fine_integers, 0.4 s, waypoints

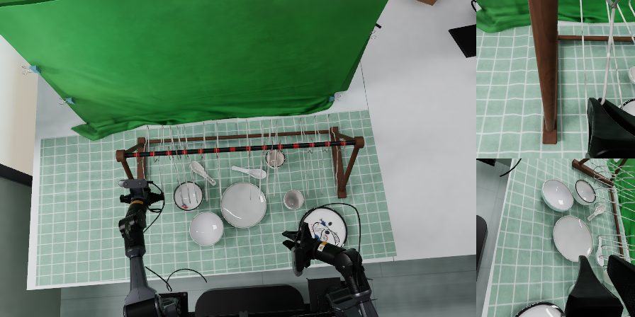R 209 -119 250, 35 65 -67, 87 4 49, 25. L 423 349 168, 64 -1 -77, -1 -100 1, 2. Camera 165 41 1524, 24 -2 -97, -7 -100 0
20877,-11915,25002,-17070,-21537,-12001,2501,42261,34899,16776,29408,-90,10685,237

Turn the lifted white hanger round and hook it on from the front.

20867,-11896,25018,-17063,-21529,-12008,2576,42406,34966,16204,29397,-85,10732,0
